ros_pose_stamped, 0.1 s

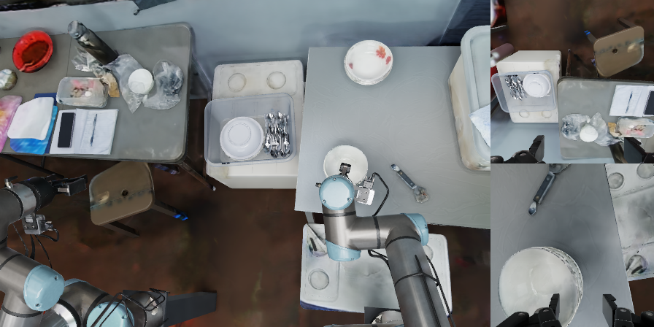R 424 -247 135, 25 -7 -97, -93 26 -26, 52. L 377 455 416, 49 0 -87, 0 100 0, 88. Camera 169 -202 1313, 26 20 -94, 5 -98 -19
right_pose: {position: {x: 0.4237, y: -0.2471, z: 0.1350}, orientation: {x: -0.601, y: 0.788, z: -0.103, w: 0.081}}
right_gripper: {position: 0.0519}
left_pose: {position: {x: 0.3772, y: 0.4551, z: 0.4156}, orientation: {x: 0.002, y: 0.968, z: 0.002, w: 0.251}}
left_gripper: {position: 0.0876}

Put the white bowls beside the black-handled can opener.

right_pose: {position: {x: 0.4219, y: -0.2457, z: 0.1340}, orientation: {x: -0.602, y: 0.788, z: -0.102, w: 0.082}}
right_gripper: {position: 0.0522}
